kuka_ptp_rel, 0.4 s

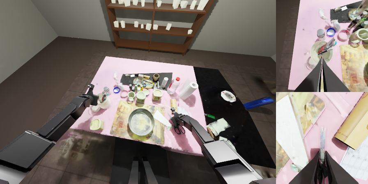R joints 6 21 12 -62 -8 22 35, 372 -288 16, 25 13 -96, 45 -89 0, 17. L joints -1 -41 -24 92 35 12 -40, 495 341 209, 58 -1 -81, -16 -98 -10, 2. Torso joints 0. Base. Camera 219 24 776, 50 0 -87, 0 -100 0

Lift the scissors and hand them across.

R: PTP_REL {A1 4.64, A2 1.06, A3 -4.11, A4 -12.93, A5 -6.25, A6 0.48, A7 10.41}
R: GRIP(0.0)
L: PTP_REL {A1 0.00, A2 0.46, A3 -0.33, A4 -1.60, A5 -0.14, A6 -0.44, A7 0.89}
L: GRIP(0.0)
